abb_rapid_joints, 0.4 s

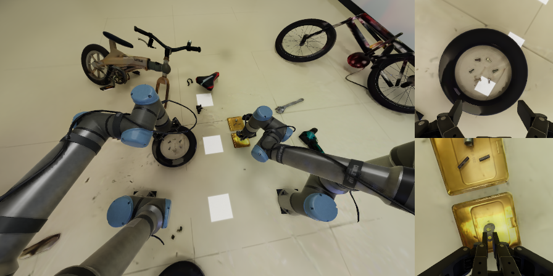R joints -42 -101 -122 -47 92 52, 405 -190 46, -1 0 -100, -7 -100 0, 11. L joints -96 -78 -118 -76 90 -43, 365 276 203, 0 0 -100, 59 -80 0, 88. Camera 105 87 807, 37 -3 -93, -1 -100 3
T_ROB_R: MoveAbsJ [-41.9,-100.8,-122.2,-47.5,91.7,51.9], vmax, fine, tool0;
T_ROB_R: g_MoveTo 11.2;
T_ROB_L: MoveAbsJ [-96.1,-77.7,-118.1,-75.8,89.6,-42.6], vmax, fine, tool0;
T_ROB_L: g_MoveTo 87.6;

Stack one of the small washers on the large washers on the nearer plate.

T_ROB_R: MoveAbsJ [-42.2,-102.9,-122.6,-44.8,91.6,51.6], vmax, fine, tool0;
T_ROB_R: g_MoveTo 0.0;
